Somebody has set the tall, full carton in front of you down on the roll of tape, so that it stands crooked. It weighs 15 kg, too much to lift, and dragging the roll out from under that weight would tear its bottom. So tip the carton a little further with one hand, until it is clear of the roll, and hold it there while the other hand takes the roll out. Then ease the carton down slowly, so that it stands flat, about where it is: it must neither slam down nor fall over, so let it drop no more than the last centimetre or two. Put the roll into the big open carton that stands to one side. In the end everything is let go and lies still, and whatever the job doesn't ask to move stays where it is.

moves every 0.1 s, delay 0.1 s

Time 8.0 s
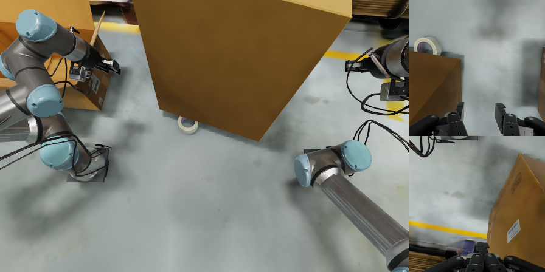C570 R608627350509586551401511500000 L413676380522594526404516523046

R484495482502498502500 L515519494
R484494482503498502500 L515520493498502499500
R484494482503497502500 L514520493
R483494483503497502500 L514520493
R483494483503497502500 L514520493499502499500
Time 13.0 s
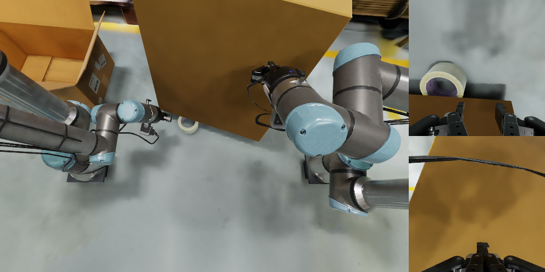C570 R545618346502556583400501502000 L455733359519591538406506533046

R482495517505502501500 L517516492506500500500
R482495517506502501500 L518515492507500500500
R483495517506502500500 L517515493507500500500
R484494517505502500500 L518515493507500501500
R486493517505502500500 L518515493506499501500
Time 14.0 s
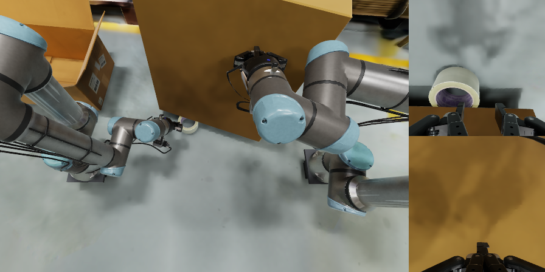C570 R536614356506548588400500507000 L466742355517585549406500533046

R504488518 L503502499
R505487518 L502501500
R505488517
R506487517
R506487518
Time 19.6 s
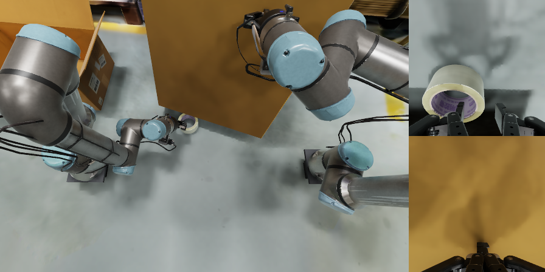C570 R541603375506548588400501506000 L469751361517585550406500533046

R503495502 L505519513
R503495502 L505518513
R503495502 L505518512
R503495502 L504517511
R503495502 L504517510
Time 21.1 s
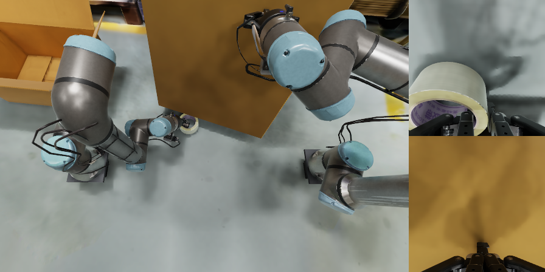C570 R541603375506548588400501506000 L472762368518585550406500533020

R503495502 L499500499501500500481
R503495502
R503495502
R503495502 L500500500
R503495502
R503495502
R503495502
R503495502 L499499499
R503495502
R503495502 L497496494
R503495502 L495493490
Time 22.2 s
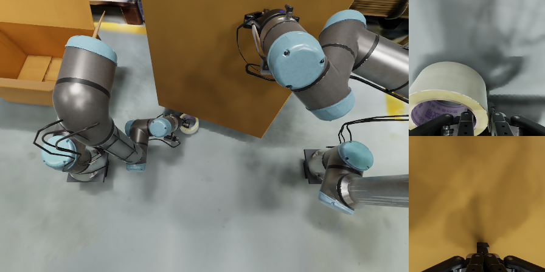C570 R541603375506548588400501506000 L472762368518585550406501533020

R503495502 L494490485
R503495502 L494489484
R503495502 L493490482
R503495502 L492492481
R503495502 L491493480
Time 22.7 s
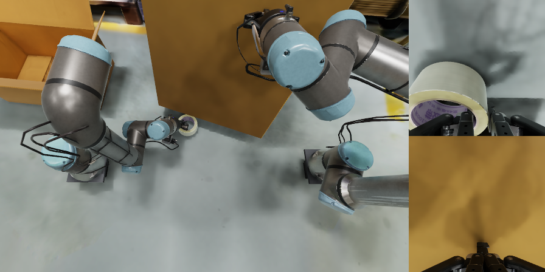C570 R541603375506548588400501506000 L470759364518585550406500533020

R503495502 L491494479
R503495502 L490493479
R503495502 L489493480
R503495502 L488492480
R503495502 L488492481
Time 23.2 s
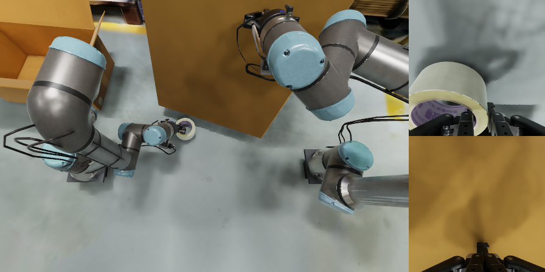C570 R541603375506548588400501506000 L468758358518585550406500533020

R503495502 L487490482
R503495502 L487488484
R503495502 L486487485
R503495502 L486486486
R501497498 L486485488499500500490
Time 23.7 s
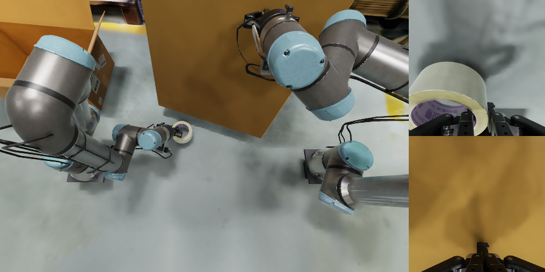C570 R541603375506548588400501506000 L463755352518585550406500533020

R500499494 L486483489
R498501490 L486482491498500500490
R497503488 L486482491
R497504487 L485482492495500501490
R497505486 L484483492492500502490
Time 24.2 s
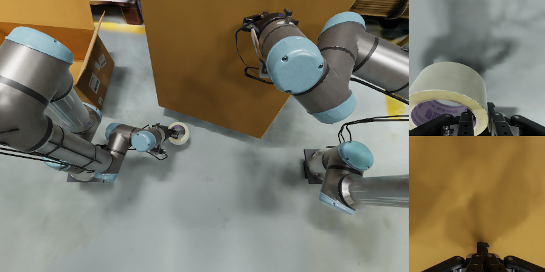C570 R540604372506548588400500506000 L460750350517585549406500533020

R497505486 L483483492489500502490
R497505486 L483484493487500503490
R497505486 L482484494487500502490
R497505486 L482484496487500502490
R497506486 L482483497487500501490
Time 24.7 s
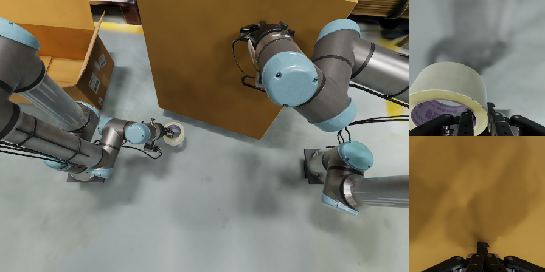C570 R538607368506548588400500506000 L455746347515590540406502533020

R497505486 L482484498487500501490
R497506486 L482484499487500500490
R497506487 L482484501488500499490
R497506487 L482483502488499499490
R497505487 L483484503489499499490
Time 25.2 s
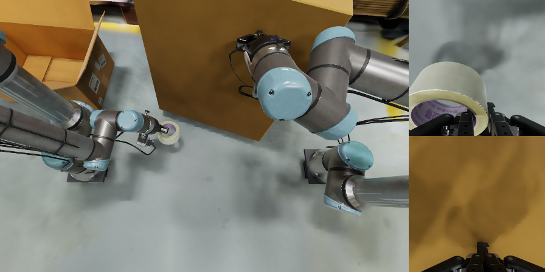C570 R537610363506548587400500506000 L449741347515595527406505532020

R497506487 L483484503490499498490
R497506487 L483483504491499498490
R497506487 L483483505491499497490
R497506487 L484483505492499497490
R497506488 L484483506492499497490
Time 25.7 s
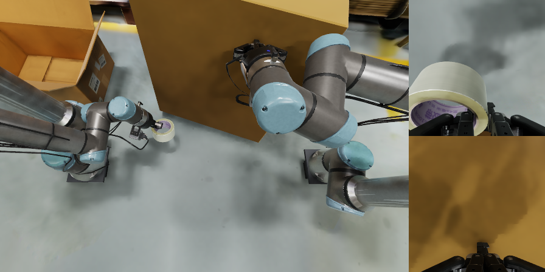C570 R535613358506548587400500506000 L444736348516597517405510531020

R497505488 L484483506493499497490
R497505489 L484483506494498497490
R497505489 L484483506494498497490
R498504490 L484483506495498497490
R498504491 L484482506495498496490
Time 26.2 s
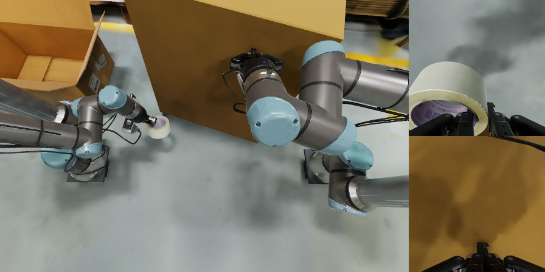C570 R533616353506548587400500506000 L438731350519598510405515528020

R498504492 L484482506495498496490
R498503492 L484482506495498496490
R499503493 L484482506496498496490
R499502494 L484483506496498497490
R499502494 L484482506497498497490
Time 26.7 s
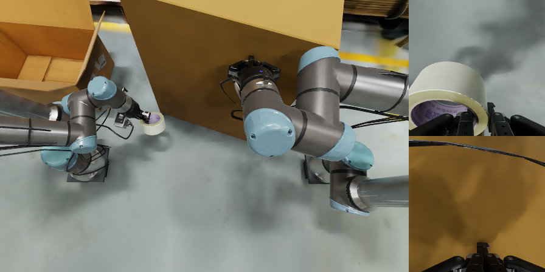C570 R532618349506548587400500506000 L433726352522597506405520525020

R499502495 L484483505497498497490
R499502495 L484482505497498497490
R499502495 L483482505497498496490
R499502495 L483482505497498496490
R499502495 L484482505498498496490
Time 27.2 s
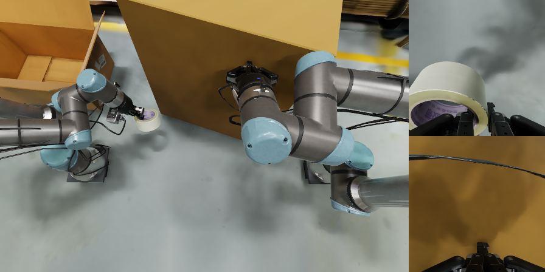C570 R531620347506548587400501506000 L428721353525597503405524522020

R499502495 L484482505498498496490
R499502495 L484482504498498497490
R499501496 L483482504498498497490
R500501496 L484482504498498497490
R500500497 L484482504499497497490
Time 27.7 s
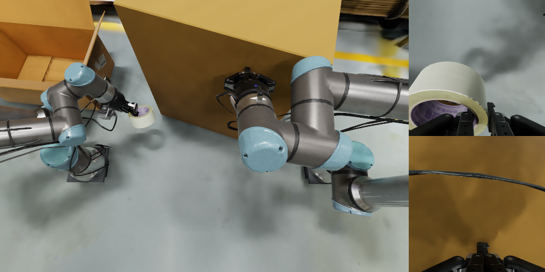C570 R530623343506548587400501506000 L423716354528596502406527520020

R500500498 L484482504499497496490
R500502497 L484481504499497496490
R499504496 L484481503499497496490
R498506494 L484481503499497497490
R497507493 L484481503499497497490
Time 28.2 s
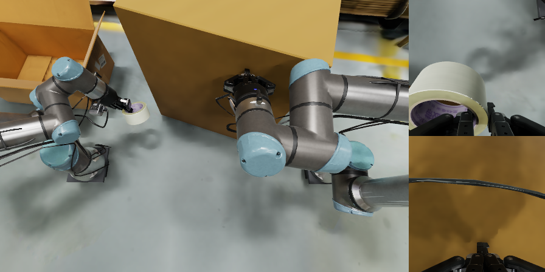C570 R530623343506547588400500507000 L419711355531595501406531517020

R497508492 L484481503500497497490
R497507492 L484481503500497497490
R497508488 L485480503500497497490
R497509485 L485480503500497497490
R497510482 L485480502500497497490
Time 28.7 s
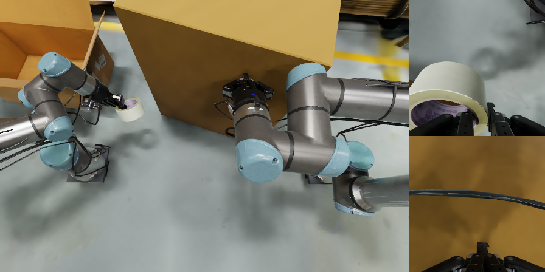C570 R529625340506547588400500507000 L414705356534594502407534514020

R496509481 L485480502500497497490
R498508479500500500540 L485480502500497497490
R499506478500500500540 L485480502500497497490
R500505477500500500540 L485480502500497497490
R501504477500500500540 L485480502500497497490
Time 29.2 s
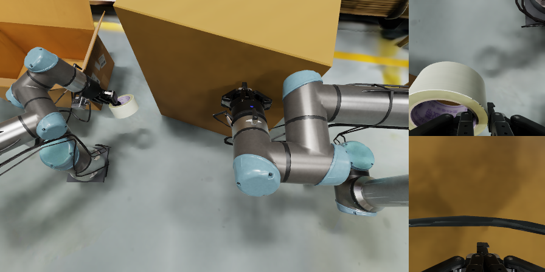C570 R529628334506547588400500507009 L409700357537593503407536511020

R502503476500500500540 L485480502501497497490
R502503476500500500540 L485479502501497497490
R503502476500500500540 L485479502501497497490
R503502476500500500540 L486480502501496497490
R503501482500500500540 L486480502501496497490
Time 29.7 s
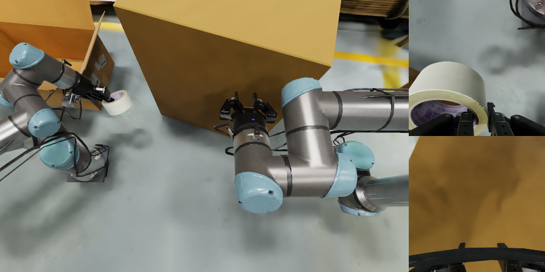C570 R530629327507547588400500507057 L405694358539592505408539508020

R502501488500500500530 L485480502501496498490
R501500493500500500515 L485479501501496498490
R500500496500500500508 L485480501501497498490
R500500498500500500505 L485480501501497498490
L485480501501497497490
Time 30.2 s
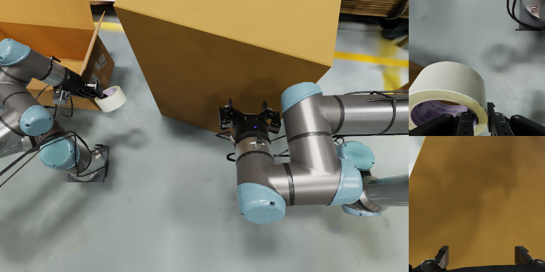C570 R530629324507547588400500507087 L401689358541591507409540505020

L485480501501496497490
L485480501501496497490
L484480501501496497490
L484480501501496498490
L484480501501496498490
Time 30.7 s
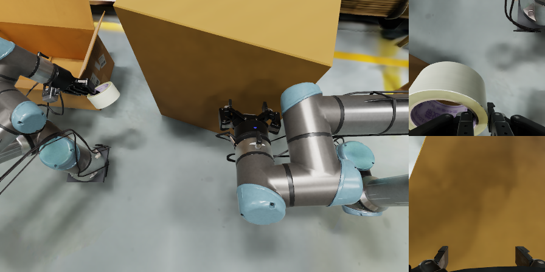C570 R530629324507547588400500507087 L396683359543590510410543501020

L484480501501496498490
L484481501501496498490
L484481500502496498490
L483481500502496497490
L484481500502496497490
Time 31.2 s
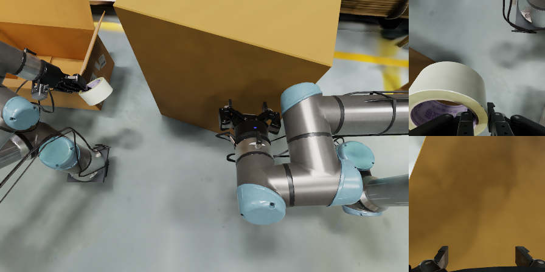C570 R530629324507547588400500507087 L391678359544589512410544498020

L483481500502496497490
L483481500502496498490
L483481500502495498490
L483481500502495498490
L483481500502495498490
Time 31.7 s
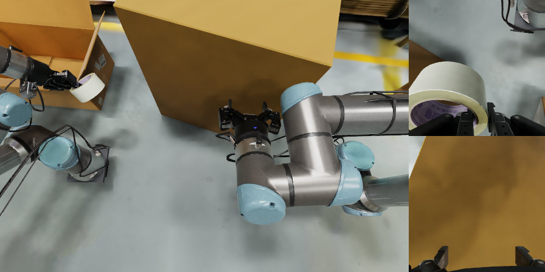C570 R530629324506547588400500507087 L386672359545588516412547495020

L483481500502495498490
L483481500502496498490
L483482500502496498490
L487486500501497498490
L488487500501497498490
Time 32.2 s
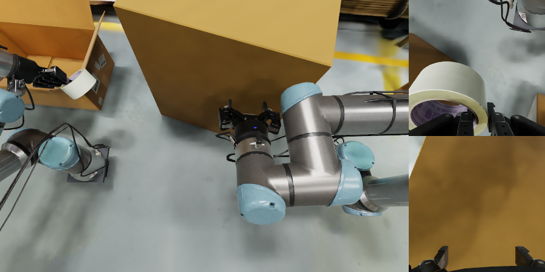C570 R530629324507547588400500507087 L381667359546586520413549492020

L489488500501497498490
L489488501501497498490
L489489501501497499490
L489489501501497499490
L490490500501497499490
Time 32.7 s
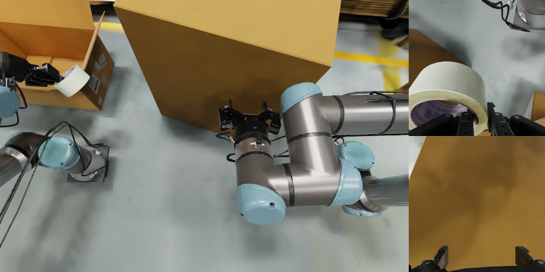C570 R530629324507547588400500507087 L378664359547585522414550490020

L492491500501497499490
L493492500
L493493500
L494493500501498499490
L494494500
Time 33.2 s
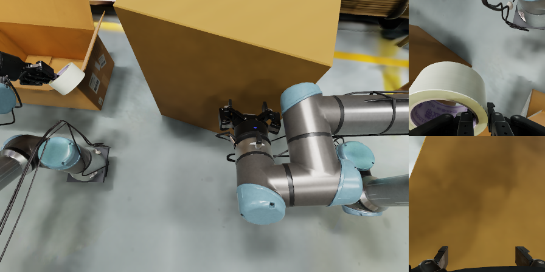C570 R530629324507547588400501507087 L375661359547585524415551488020

L494494500
L495494500501498499490
L495495500
L496495500
L496496500
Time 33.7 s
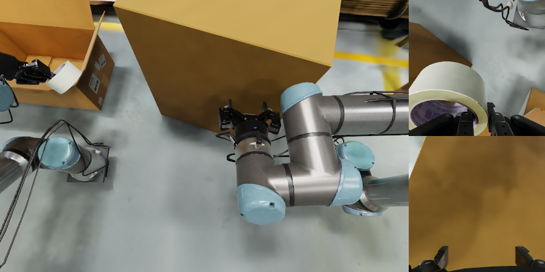C570 R530629324507547588400501507087 L373660359547584525415551487020

L497496500
L497496500
L497496500501499500490
L497496499
L497497499
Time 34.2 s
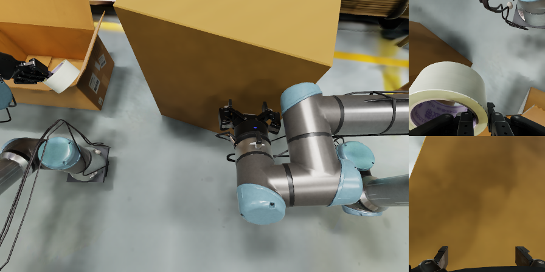C570 R530629324507547588400500507087 L372659360547584526415552486020

L497496499
L497496499501499499490
L497496500
L497496500
L498497500
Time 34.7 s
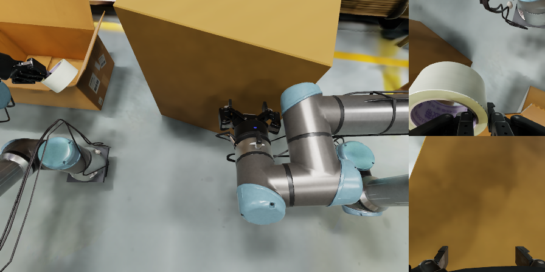C570 R530629324507547588400500507087 L371658359547584527416552486020

L499498500
hold
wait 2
L498500502499498500490
L493502510498496502490
L486505522496491503490
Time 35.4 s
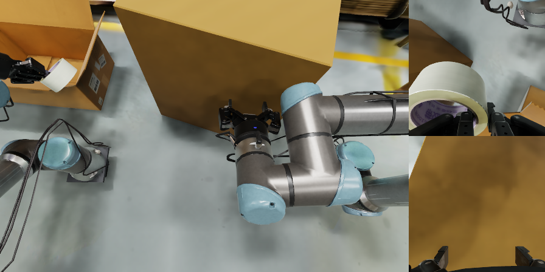C570 R530629324507547588400500507087 L371657360548584527416552486020

L476509537493486506490
L465514552491480508490
L454521567488474510490
L442528579486469512490
L430537590485464514490
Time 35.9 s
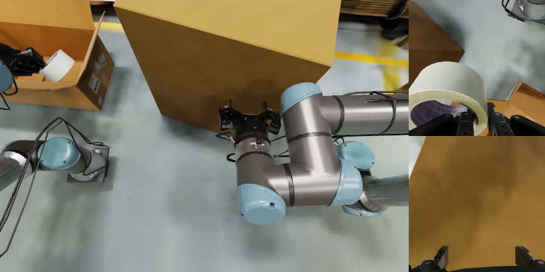C570 R530629324507547588400500507087 L361661374536589527417544465020

L418547597484460516490
L434539576488468513490
L426547578488466514490
L417556580489463516490
L432547563492470513490
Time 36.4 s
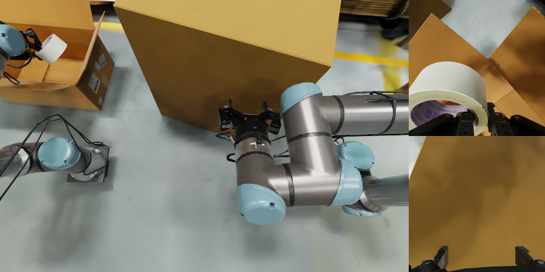C570 R530629324507547588400500507087 L342672397515596523430527434020

L420559568491466515490
L411570568492463517490
L427558553493470514490
L416571554493467516490
L409581551494465518490
